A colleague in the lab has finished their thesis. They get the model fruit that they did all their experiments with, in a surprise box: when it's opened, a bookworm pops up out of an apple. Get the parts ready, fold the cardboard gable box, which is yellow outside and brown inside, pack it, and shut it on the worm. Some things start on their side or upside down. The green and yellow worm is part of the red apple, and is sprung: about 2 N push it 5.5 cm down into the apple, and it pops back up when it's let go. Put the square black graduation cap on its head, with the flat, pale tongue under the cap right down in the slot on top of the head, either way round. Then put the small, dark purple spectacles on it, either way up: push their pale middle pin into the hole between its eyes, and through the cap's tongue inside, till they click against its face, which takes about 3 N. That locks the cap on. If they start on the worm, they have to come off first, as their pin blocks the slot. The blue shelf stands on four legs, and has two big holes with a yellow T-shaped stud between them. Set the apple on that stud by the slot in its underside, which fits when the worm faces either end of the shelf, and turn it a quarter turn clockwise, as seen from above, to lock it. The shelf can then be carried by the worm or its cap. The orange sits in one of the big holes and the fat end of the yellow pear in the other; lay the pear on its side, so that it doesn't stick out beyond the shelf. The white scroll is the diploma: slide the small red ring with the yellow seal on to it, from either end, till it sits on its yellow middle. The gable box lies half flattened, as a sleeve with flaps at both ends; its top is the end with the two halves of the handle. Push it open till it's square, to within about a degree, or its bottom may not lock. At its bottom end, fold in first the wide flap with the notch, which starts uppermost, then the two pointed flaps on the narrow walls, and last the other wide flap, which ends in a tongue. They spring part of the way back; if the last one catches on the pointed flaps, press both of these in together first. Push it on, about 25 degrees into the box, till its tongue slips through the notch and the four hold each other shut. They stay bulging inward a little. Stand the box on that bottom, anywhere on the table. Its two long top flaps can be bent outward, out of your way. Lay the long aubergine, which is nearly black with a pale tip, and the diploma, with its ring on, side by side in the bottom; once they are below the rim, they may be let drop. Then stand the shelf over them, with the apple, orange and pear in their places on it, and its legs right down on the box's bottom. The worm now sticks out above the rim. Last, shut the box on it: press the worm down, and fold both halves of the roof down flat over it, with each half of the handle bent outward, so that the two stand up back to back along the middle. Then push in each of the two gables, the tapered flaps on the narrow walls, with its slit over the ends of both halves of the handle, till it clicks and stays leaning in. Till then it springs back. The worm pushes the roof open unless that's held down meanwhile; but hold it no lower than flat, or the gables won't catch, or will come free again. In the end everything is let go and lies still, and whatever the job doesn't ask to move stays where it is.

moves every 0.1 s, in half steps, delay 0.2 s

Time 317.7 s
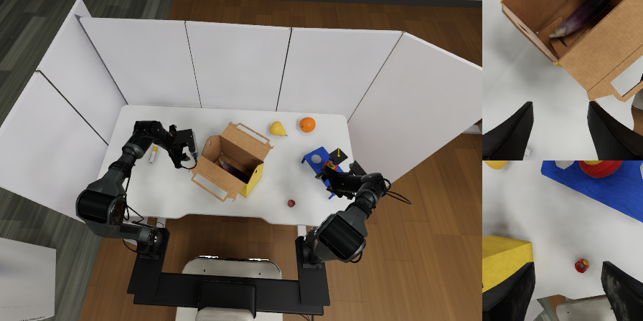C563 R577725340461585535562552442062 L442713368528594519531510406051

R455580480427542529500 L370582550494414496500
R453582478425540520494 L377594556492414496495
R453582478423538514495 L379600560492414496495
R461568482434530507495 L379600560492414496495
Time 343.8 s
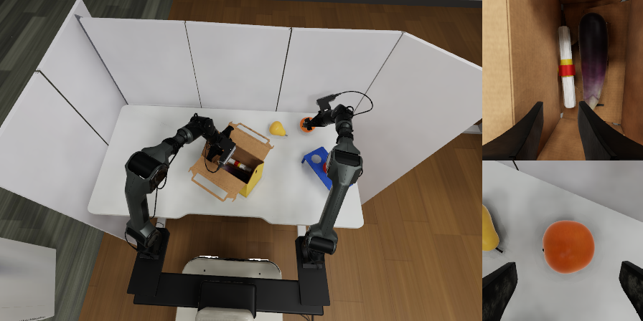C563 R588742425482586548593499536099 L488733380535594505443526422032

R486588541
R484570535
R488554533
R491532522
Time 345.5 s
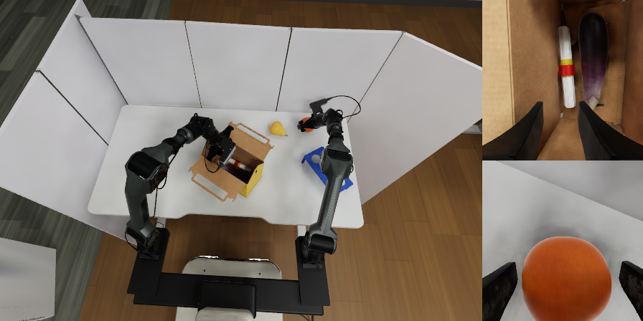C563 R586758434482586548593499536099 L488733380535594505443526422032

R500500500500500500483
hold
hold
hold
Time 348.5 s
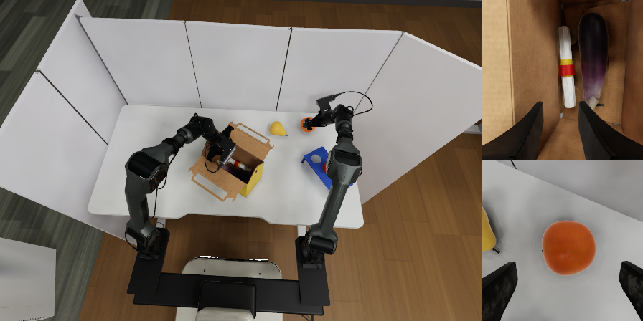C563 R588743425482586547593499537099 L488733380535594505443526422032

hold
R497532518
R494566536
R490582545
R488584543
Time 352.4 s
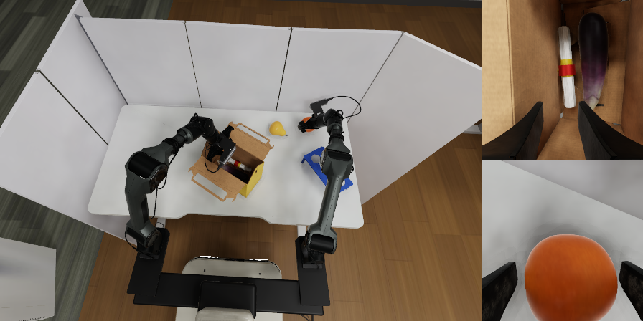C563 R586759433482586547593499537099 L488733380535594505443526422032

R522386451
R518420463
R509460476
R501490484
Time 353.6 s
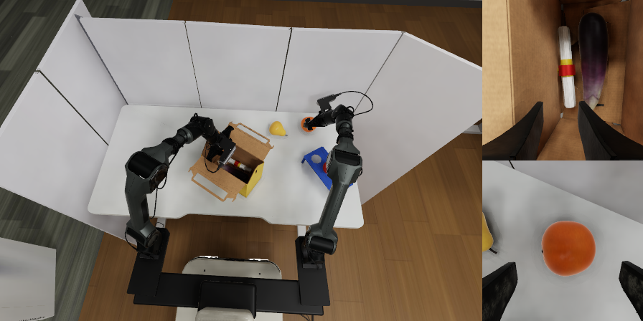C563 R589743426482586548593499537099 L488733380535594505443526422032

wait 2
R495534518
R492566534
R490582545
R488582545
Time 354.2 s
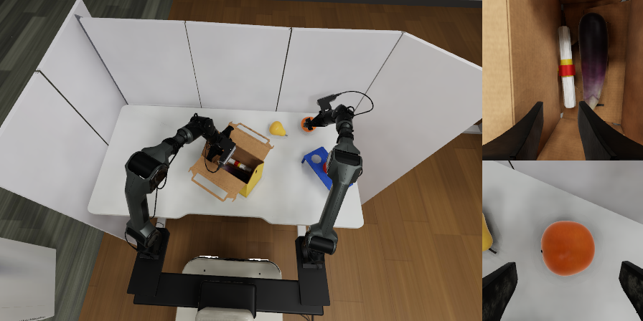C563 R589745427482586548593499537099 L488733380535594505443526422032

R486564539
R488550535
R493530526
R497516518
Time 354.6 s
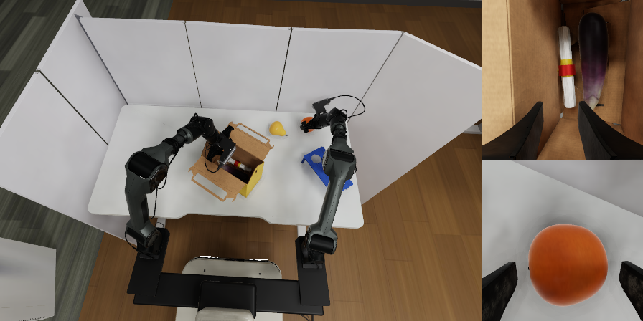C563 R588757432481587546592500538099 L488733380535594505443526422032

R499508512
R501504512
R501504512
R498506510
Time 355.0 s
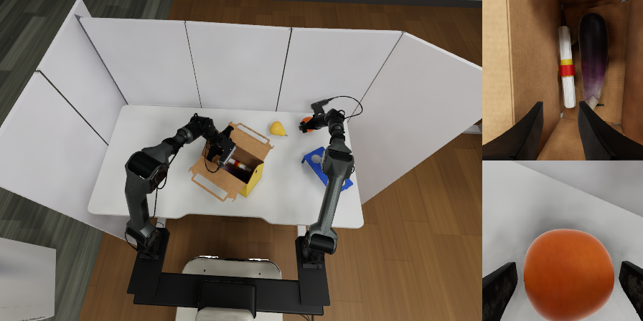C563 R587759433481586547593500538099 L488733380535594505443526422032

R498506506
R498506504
hold
hold
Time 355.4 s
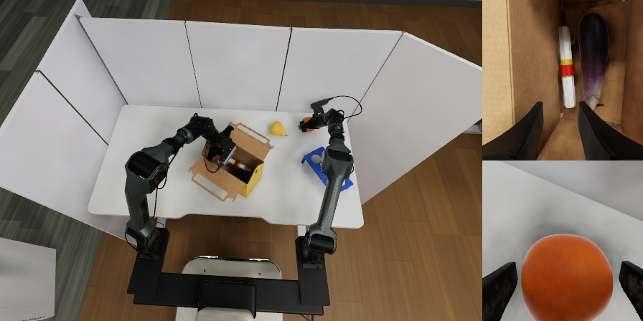C563 R587759434482586548593499537099 L488733380535594505443526422032

hold
hold
hold
R500498500500500500470
R500498500500500500470
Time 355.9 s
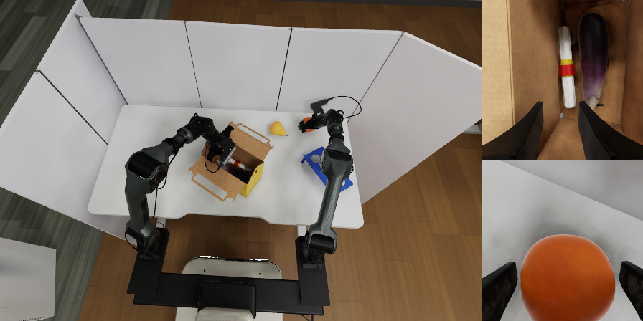C563 R587760434482586548593499537099 L488733380535594505443526422032

R500498500500500500483
hold
hold
hold
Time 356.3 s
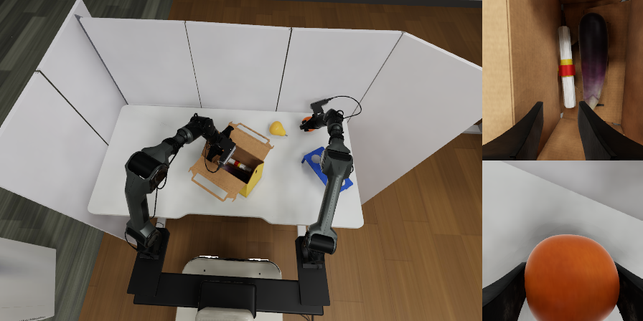C563 R587760434482586548593499537073 L488733380535594505443526422032

R500500500500500500506
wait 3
R500500500500500500527
R500500500500500500527
R500500500500500500516
hold
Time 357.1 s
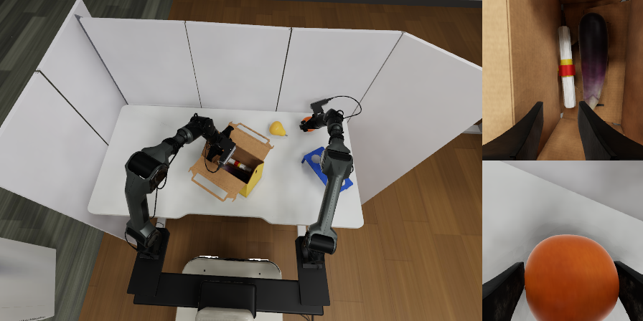C563 R587760434482586548593499537098 L488733380535594505443526422032

hold
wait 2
R507468482
R512436465
R516406453
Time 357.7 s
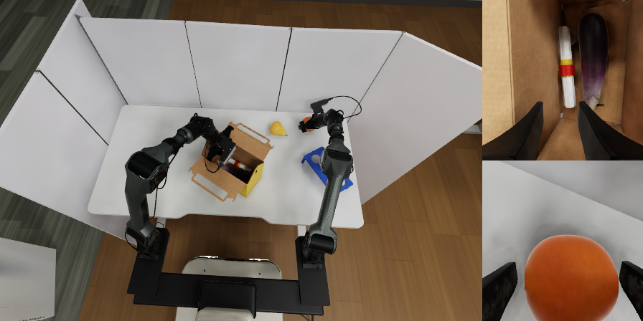C563 R587759434482586548593499537099 L488733380535594505443526422032

R522392449
R516426461
R509466474
R501496484
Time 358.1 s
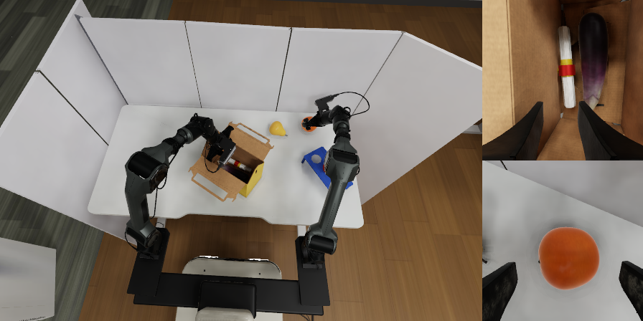C563 R590743428483585550593498536099 L488733380535594505443526422032

R497506486494498502500
R499504488
R500502490
R502500492
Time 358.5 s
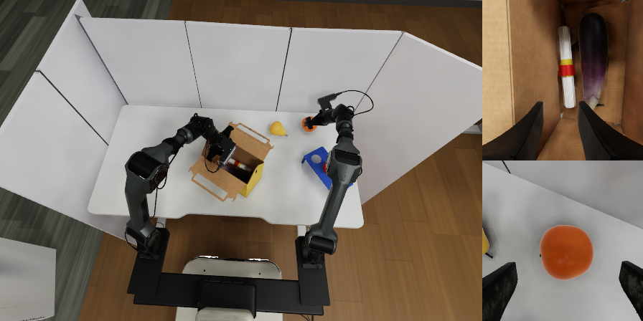C563 R590743427483586549593498536099 L488733380535594505443526422032

R502500494
hold
hold
R498496502
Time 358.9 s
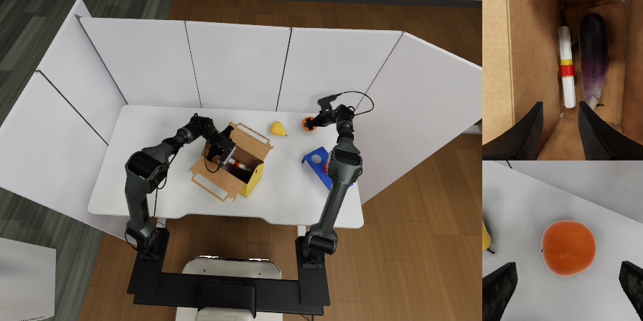C563 R590744426482586547593499537099 L488733380535594505443526422032

hold
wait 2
R495530520
R492564536
R490580543
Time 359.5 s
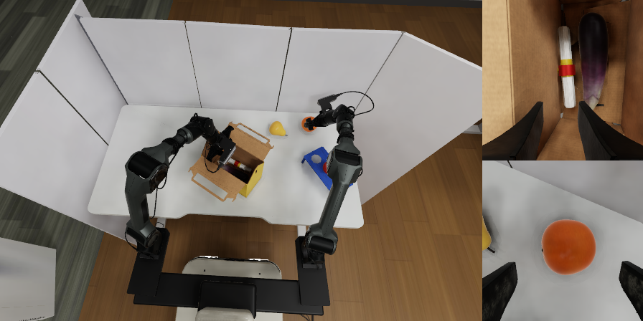C563 R590743426482586548593499537099 L488733380535594505443526422032

R488584541
R488568537
R490552535
R493532524
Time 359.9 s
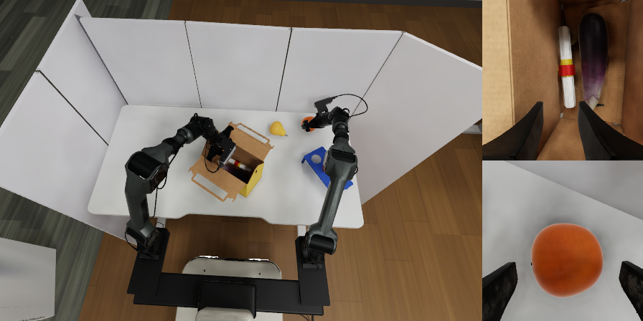C563 R589756431481587546593500538099 L488733380535594505443526422032

R497518514
R498510510
R500508510
R500508508
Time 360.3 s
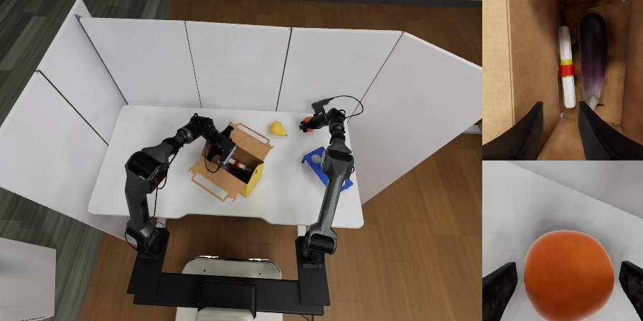C563 R588759433481586547593500537099 L488733380535594505443526422032

R500508508
R498508506
R498506504
hold
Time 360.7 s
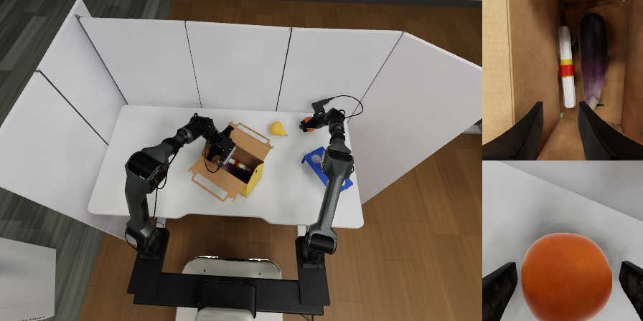C563 R588759434482586548593500537099 L488733380535594505443526422032

hold
hold
hold
R502500500500500500470
R502500500500500500470
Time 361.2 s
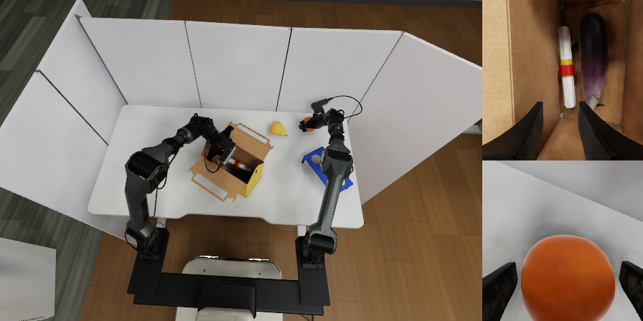C563 R588760434482586548593499537099 L488733380535594505443526422032

R502500500500500500483
hold
hold
hold
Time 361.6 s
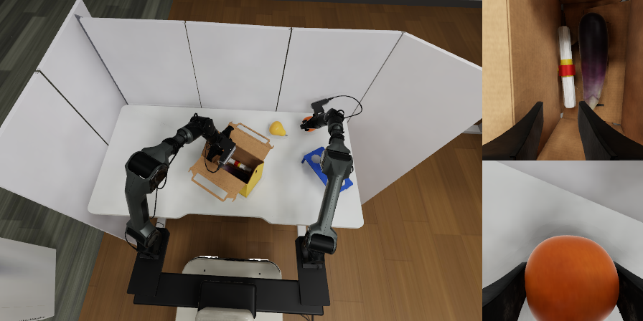C563 R588760435482586548593499537073 L488733380535594505443526422032

R500500498500500500506
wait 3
R500500498500500500527
R498500498500500500527
R500498500500500500516
hold
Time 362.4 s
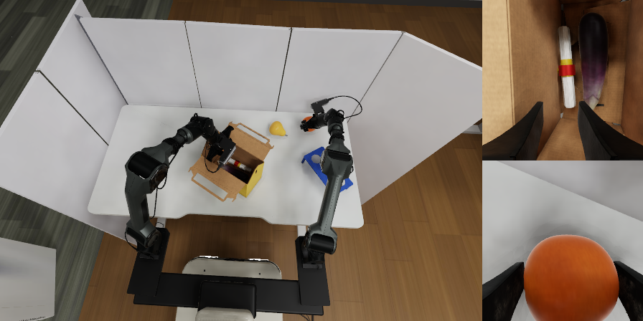C563 R588760434482586548593499536098 L488733380535594505443526422032

R500496502
R500496502
R500496502
R505462484
R512430467
R516406455
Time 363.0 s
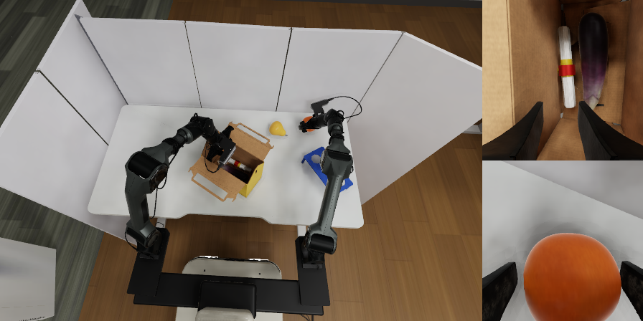C563 R588760434482586547593499536099 L488733380535594505443526422032

R520400449
R514438459
R505474474
R499502486494498502500
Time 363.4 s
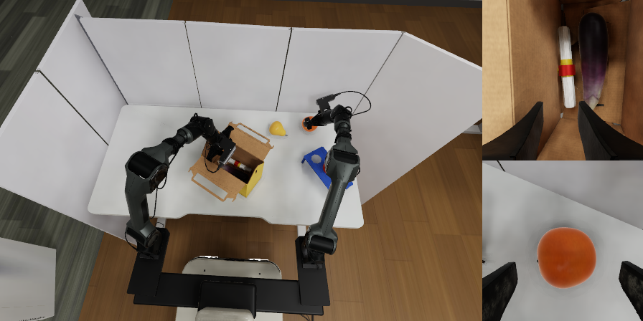C563 R591743428484585550593497536099 L488733380535594505443526422032

R495512488494498502500
R496510490494498502500
R498510492
R498508492
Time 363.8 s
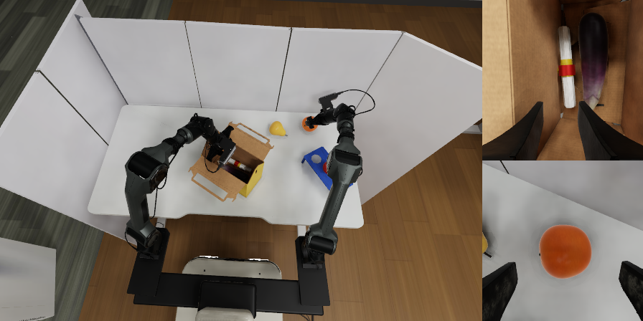C563 R591742427483585549593498536099 L488733380535594505443526422032

R500508496
R500506498
R502506498
R502504500
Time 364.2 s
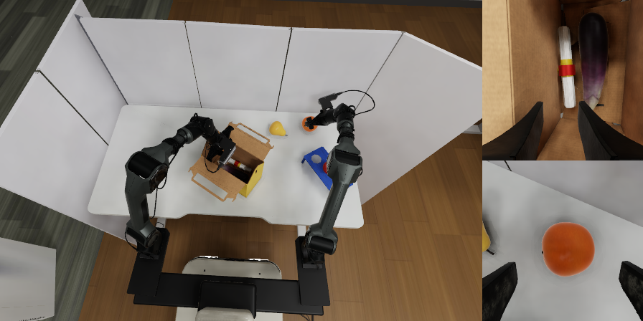C563 R590742427482586548593499537099 L488733380535594505443526422032

R502504500
hold
hold
hold
hold
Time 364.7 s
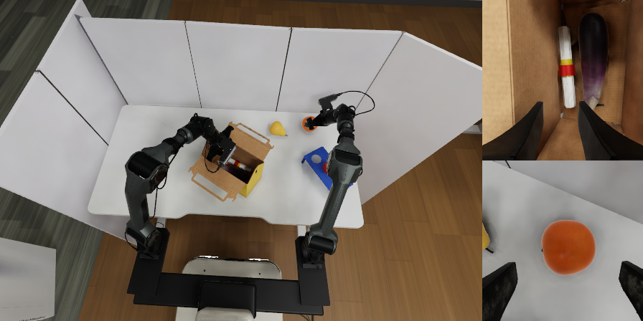C563 R591743426482586547593499537099 L488733380535594505443526422032

R495530518
R492564536
R490578543
R488574541
R486554537
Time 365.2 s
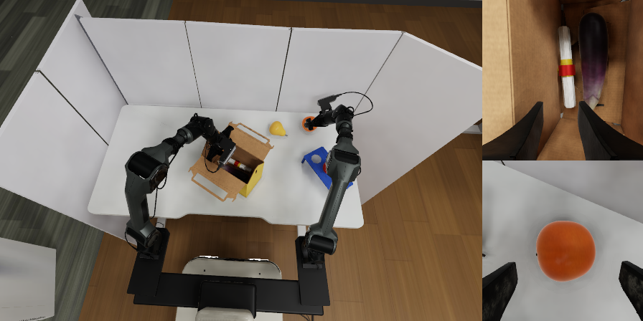C563 R591751429482587546593500537099 L488733380535594505443526422032

R488536535506502500500
R493518526506502500500
R497504516506502500500
R497496512
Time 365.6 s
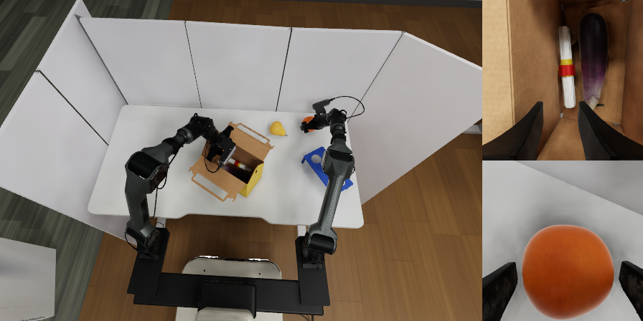C563 R589760433481587546593500538099 L488733380535594505443526422032

R496492510
R496492510
R496492508
R496494506
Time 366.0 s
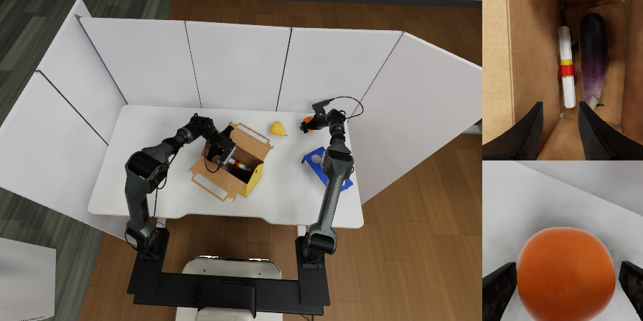C563 R589761434482587546593499537099 L488733380535594505443526422032

R494494504
R496496502
hold
hold
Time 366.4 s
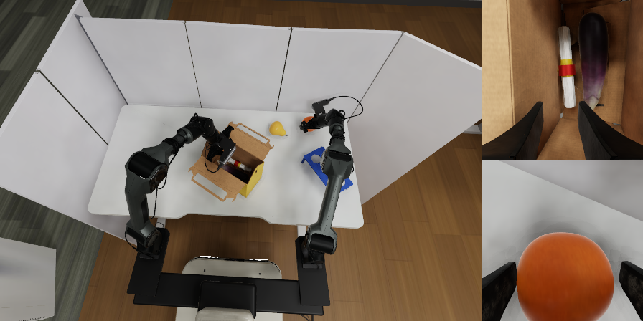C563 R589760435482586548593499537099 L488733380535594505443526422032

hold
hold
R502496500500500500470
R502496500500500498470
R500498500500500498483
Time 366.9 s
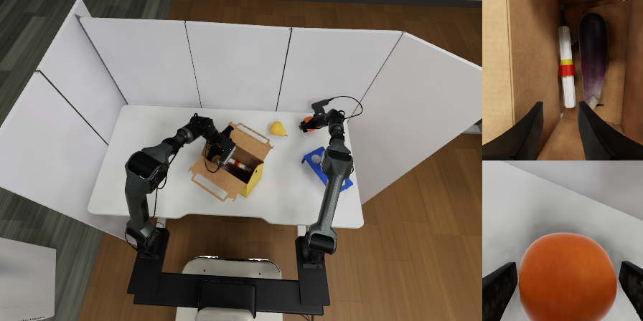C563 R589760435482586548593499537086 L488733380535594505443526422032

hold
hold
hold
R502500500500500498507
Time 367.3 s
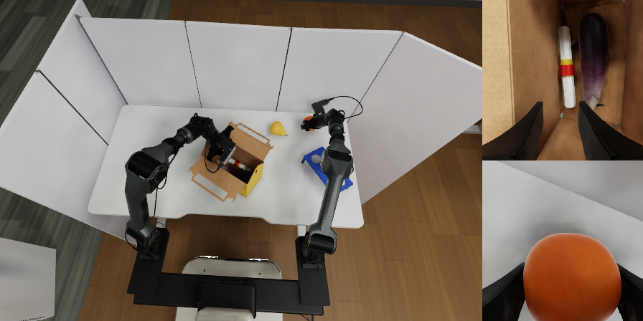C563 R588760435482586548593499537073 L488733380535594505443526422032

hold
hold
hold
R502500500500500500527
R500500500500500500527
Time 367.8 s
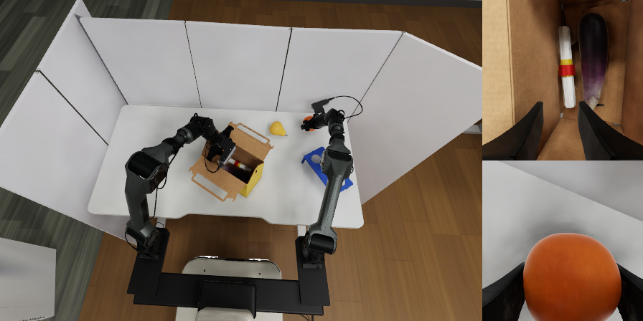C563 R588760435482586548593499537073 L488733380535594505443526422032

R502500500500500500516
hold
hold
hold
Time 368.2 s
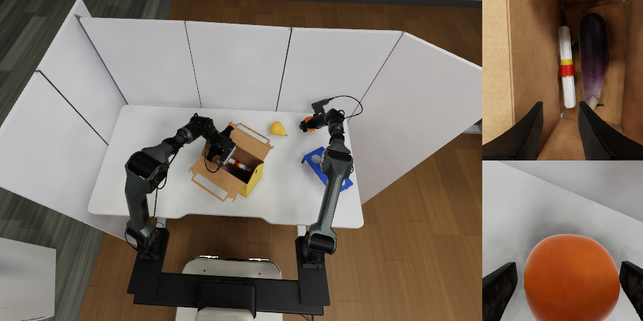C563 R588760435482586548593499537099 L488733380535594505443526422032

hold
R507468484
R512436467
R516410455
R522400449
R514436461
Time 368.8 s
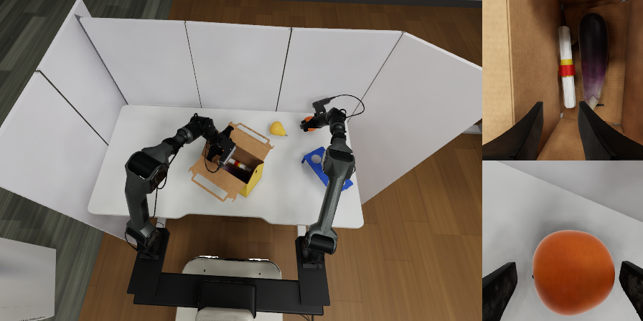C563 R589752431483586548593498536099 L488733380535594505443526422032

R505474476
R497502486494498502500
R495512488494496504500
R496510490494498502500
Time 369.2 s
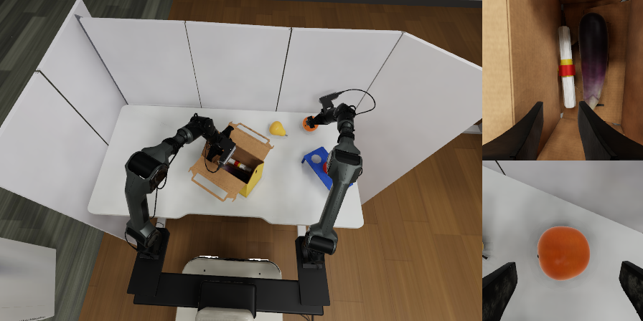C563 R592742428484585550593497536099 L488733380535594505443526422032

R498508492
R500506496
R500506498
hold
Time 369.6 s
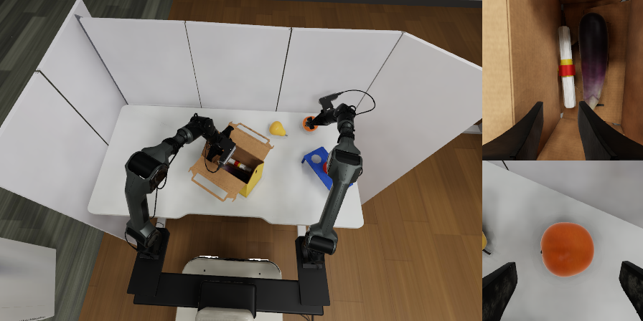C563 R591743427483586548593498537099 L488733380535594505443526422032

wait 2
R497536518
R494568534
R490578541
R488570543
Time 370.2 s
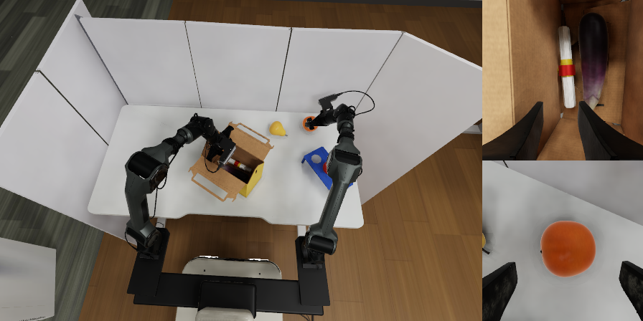C563 R591748428482587547593499537099 L488733380535594505443526422032

R488548541506500500500
R490534539508500500500
R493516528508500498500
R495500520506500498500
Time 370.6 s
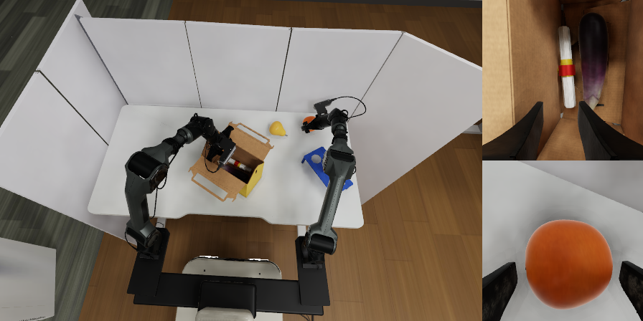C563 R590761432482587545593501537099 L488733380535594505443526422032

R495490516506500500500
R495488514506500500500
R494490510
R494494508
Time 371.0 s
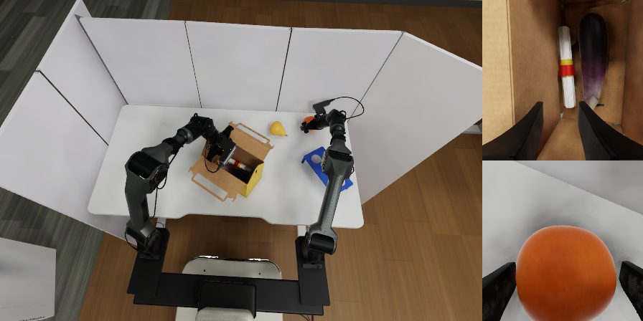C563 R590761434482587546593500537099 L488733380535594505443526422032

R496494508
R496494508
R498496506
hold
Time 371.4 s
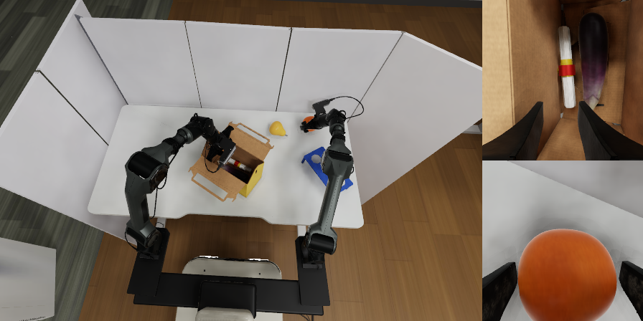C563 R589760434482586547593500537099 L488733380535594505443526422032

hold
hold
R502502498500500500464
R500500498500500500464
